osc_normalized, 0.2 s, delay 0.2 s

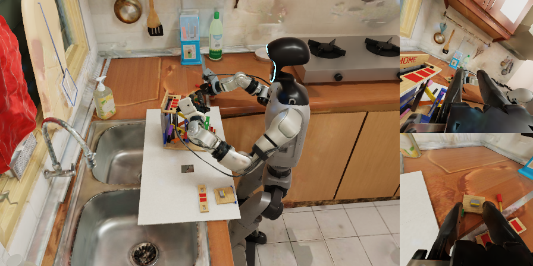R 360 -303 52, 83 -31 -47, -33 -94 4, 36. L 326 14 233, 17 -95 25, -87 -3 48, 22. Camera 143 1033 919, 12 -76 -64, -99 -16 0

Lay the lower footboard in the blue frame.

[-0.007, -0.011, -0.008, 0.012, 0.005, -0.013, -0.02, 0.000, 0.000, 0.000, 0.000, 0.000, 0.000, 0.38]
